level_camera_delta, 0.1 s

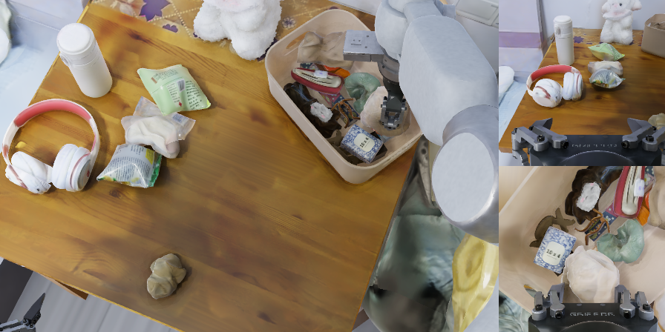R 256 1056 498, 12 99 1, 19 -4 98, 62. L -355 968 173, 24 58 78, 96 0 -29, 102. Camera 1156, 0 94 35, 100 0 0

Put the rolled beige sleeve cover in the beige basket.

R501508499499501501461 L500500500500500500501
